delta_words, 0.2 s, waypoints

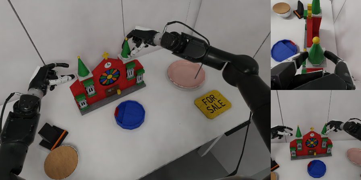R -40 556 625, -66 69 -28, -47 -9 88, 36, tips -9 121 178, -7 179 178, -9 118 108, -35 125 113, -59 129 105. L -262 550 505, 83 27 49, -51 -3 86, 51, tips 9 113 183, 9 187 180, 12 122 112, 39 125 116, 64 129 106. Camera 789, 0 80 60, 100 0 0

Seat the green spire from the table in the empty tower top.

R left 1 down 3 away 1 tipnear 2 ccw 1 tipright 2 close 20t500500500i500500500 L right 0 open 6t500500500i500500500
